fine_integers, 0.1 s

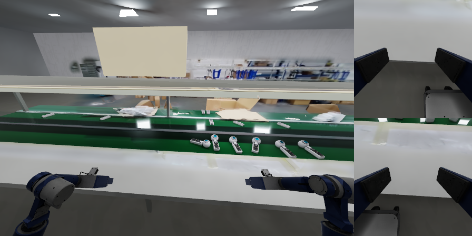R 532 -402 105, 62 -1 -78, 0 -100 1, 86. L 520 381 102, 62 0 -79, 0 -100 0, 86. Base. Camera 110 -8 648, 91 2 -42, 2 -100 0
53170,-40205,10543,29572,109,10346,8600,52037,38053,10223,-29679,22,-10255,8600,0,0,0

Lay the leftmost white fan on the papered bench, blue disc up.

53168,-40215,10542,29572,111,10344,8600,52037,38053,10216,-29661,46,-10266,8600,982,-229,106
